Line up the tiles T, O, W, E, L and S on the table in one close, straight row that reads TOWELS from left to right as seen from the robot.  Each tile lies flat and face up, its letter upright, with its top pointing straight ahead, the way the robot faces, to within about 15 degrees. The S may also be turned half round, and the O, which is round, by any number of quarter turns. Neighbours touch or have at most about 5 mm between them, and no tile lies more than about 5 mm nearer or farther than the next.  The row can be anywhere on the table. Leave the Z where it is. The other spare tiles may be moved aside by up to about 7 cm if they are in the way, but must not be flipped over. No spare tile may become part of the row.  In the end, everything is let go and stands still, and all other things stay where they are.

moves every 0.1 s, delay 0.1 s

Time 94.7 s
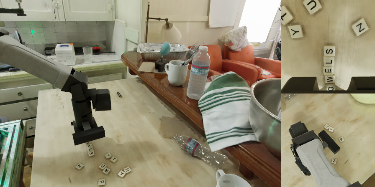C528 R452620380502600500410502457015

R500502499
R501501499
R502500498
R502499499
R502500500
R502499500
R502499500
R502499500
hold
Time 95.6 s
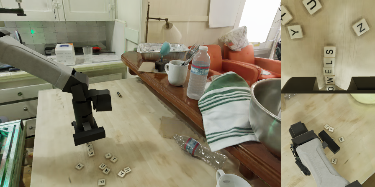C528 R452620380502600500410502457015

hold
hold
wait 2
R500500499500500499514
R500500499500500499514
R500500499500500499510
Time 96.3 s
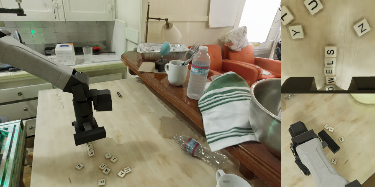C528 R452620380502600500410502457032

hold
hold
hold
hold
R503481500502500493500
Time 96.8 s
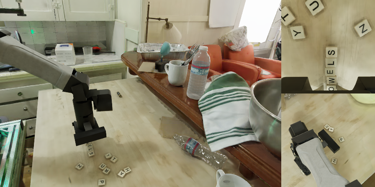C528 R453620380503600500410502457028

R507462501503500486500
R510456501503497485500
R510460500502494487500
R521480497499490496500
R534490495498488502500
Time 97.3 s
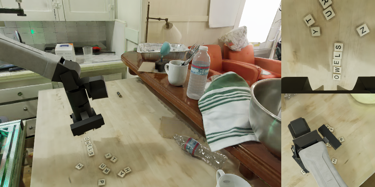C528 R456609379516599502413515454028

R543497494497487504500
R540506490497487506500
R537508487497486506500
R540507484498486504500
R530505488499488502500
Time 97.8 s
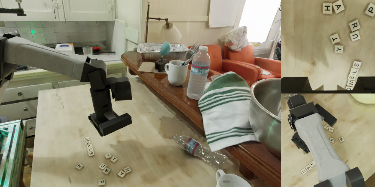C528 R473609375508600500419507441028

R524506482499486502500
R518506478499485502500
R518507476499486502500
R509508477499486502500
R503508481500486502500
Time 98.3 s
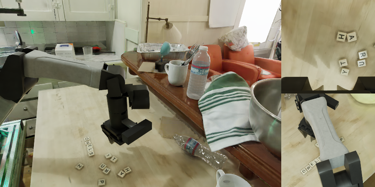C528 R482611365507600500429504430028

R500506485500487501500
R500506487500489501500
R500506490500491501500
R501506495500493501500
R501507496500493501500
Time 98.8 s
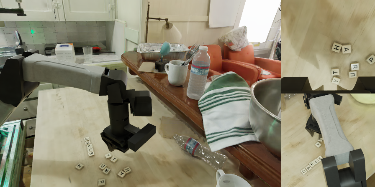C528 R481611359506600499438503422028

R502507495500493501500
R502508493500493501500
R502509492500493501500
R503507494501494501500
R503506498501496501500
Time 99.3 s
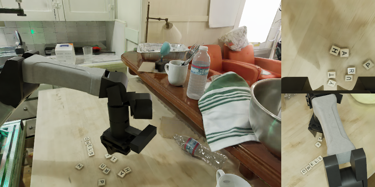C528 R481612356506600499444503417028

R503506501
R502505502
R502504502
R502504503
R502503502
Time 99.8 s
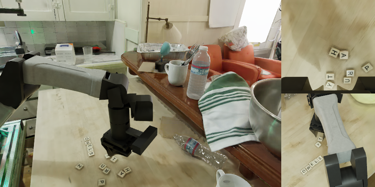C528 R481613356506600500446503416028

R501502502
hold
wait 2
R500505500
R500510499500500502500
R500513499
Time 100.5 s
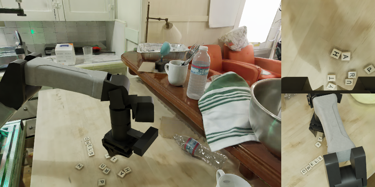C528 R482614356505600500446503416028

R500515498500500503500
R500512498
R501510498500500501500
R501507498
R500508498500500501500
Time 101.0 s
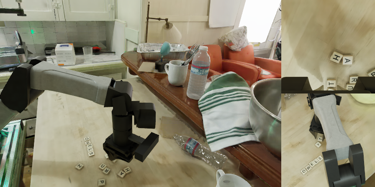C528 R481618356502600501446502416028

R500509498500500502500
R499508498
R500505498
R500502498
R500501498
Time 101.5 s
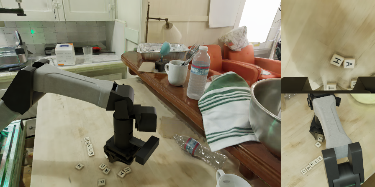C528 R481621356500600501447501415028

R500501498
R500501498
R500501498
hold
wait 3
R500501500499500500481
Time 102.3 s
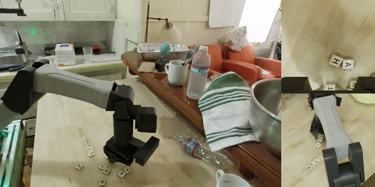C528 R481621356500600501446501416028

R500501500499500500481
R499500500499500500492
R499500499499500500495
R498501499499500500495
R499500500499500500495
R503478499499500494504
R507456499499500488500
R507443501499502484500
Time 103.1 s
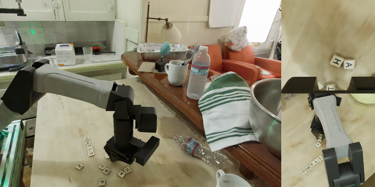C528 R482620356502600501446502416015

R505433503500504482500
R493446510501509487500
R480467518502512494500
R467486523503514499500
R462493528503514501500
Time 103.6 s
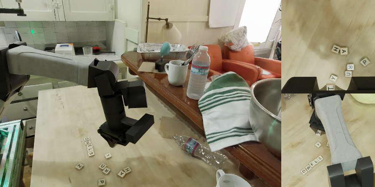C528 R479606359516599501440510420015

R464489527503513500500
R466484524503513497500
R465483522503513495500
R460485523503513496500
R472487518503510496500
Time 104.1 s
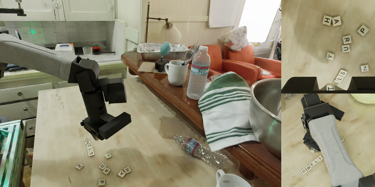C528 R463606368514599502430511429015

R474494517502510498500
R471501518503511499500
R465504519503511501500
R472504522503513502500
R483503522503513501500
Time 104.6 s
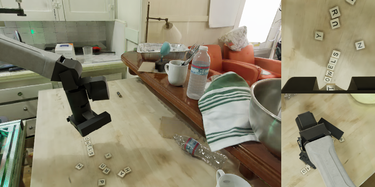C528 R452609375512599503423511437015

R489503520502513501500
R493503517502512501500
R496501514502512501500
R498502512501511501500
R497503511501509501500
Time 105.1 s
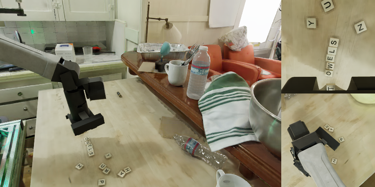C528 R450611381510599503416510447015

R497504509501507502500
R496506507500507503500
R496508507500508503500
R497509508500508503500
R497508506500507503500
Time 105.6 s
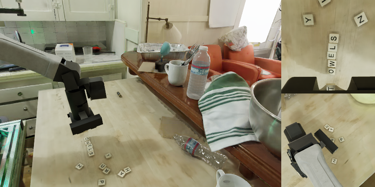C528 R450612384510599503412510454015

R496507503500505503500
R496504502500503502500
R496503502
R496503502
R496503502
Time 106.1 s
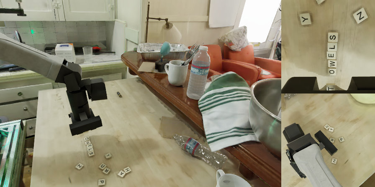C528 R450613384508600503410509456015

R496502502
R497501501
hold
hold
hold
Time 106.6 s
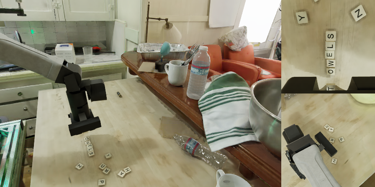C528 R449614385507600503410508457015

R499506501499500502500
R499511502499500503500
R499512501499500503500
R500511501499500503500
R500509501
R501508501499500502500
R500507500
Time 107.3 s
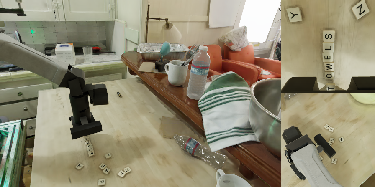C528 R449619385503600502410503457015

R500507500499500502500
R501505500
R501503500
R503501499
R504499498
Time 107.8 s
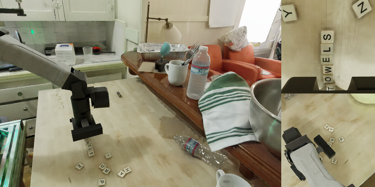C528 R448621385501600501410501457015

R505499498500500498500
R506499498
R506499498
R506499498
R506499498
R505499499
R505499499
R505499499
R505499499
R505499499
R505499499
R505499499
R505499499
R505499499
R505499499
R505499499500500499515
R505499499500500499515
R504499499500501499510
R497500497
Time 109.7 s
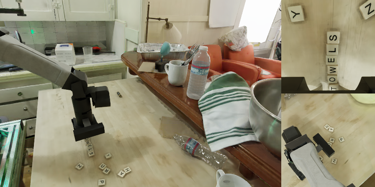C528 R450620385503600502410504457029

R497500498
R498500499
R498500499
R502481500501500494500
R507462501503500487500
R508451502505500483500
R507444504506500482500
R502451505506499486540
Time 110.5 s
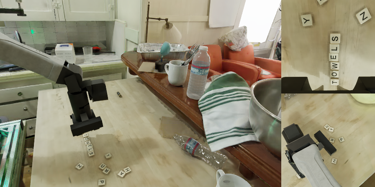C528 R453610385516599503411515458029

R499458504505499489540
R497463504504499491531
R497463505504499492509
R498468505504499493500
R499473505504499494500
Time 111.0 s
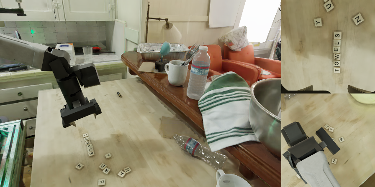C528 R452601384522597505412522458073

R498479505504499496500
R498483506504499496500
R499484506504499496500
R499484506504499496500
R499484506504499496500
R499484506504499496500
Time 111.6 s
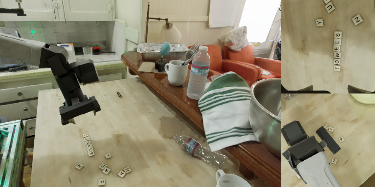C528 R451599384523597505412523458073

R499486505503499496500
R499491505503499497500
R499497504
R499501504
R499502503
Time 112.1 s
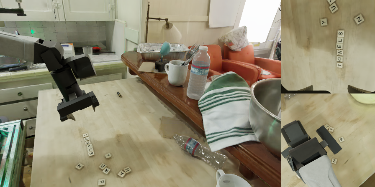C528 R451595385527596507413527458073

R499502501
hold
R500502500
hold
R499502500
R499502499
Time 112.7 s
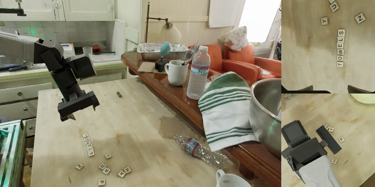C528 R452595385527596508413528459073

R499502499
R499502499
R499502500
R499502500
R499502499
R499502499
R499502499
R499502500
R499502500
R499502499
R499502499
R499502499
hold
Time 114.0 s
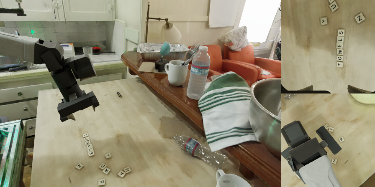C528 R451595385527596508413527458073

done
